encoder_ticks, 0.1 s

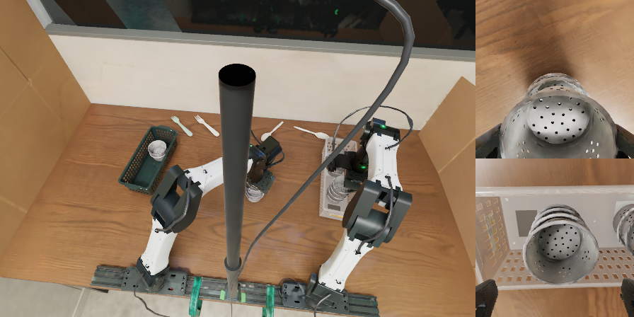R joints -15 114 103 -78 0 -100, 362 -361 159, 2 -1 -100, 99 -13 2, 92. L joints -43 118 98 -56 -3 -16, 345 -47 109, 21 -12 -97, -44 -90 2, 74. Camera -112 -8 930, 56 4 -83, 9 -100 2
1878,3343,3216,1156,2043,916,92,1562,3393,3166,1413,2016,1869,74

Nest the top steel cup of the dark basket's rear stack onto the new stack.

1878,3343,3216,1156,2043,916,92,1562,3402,3161,1419,2016,1869,70
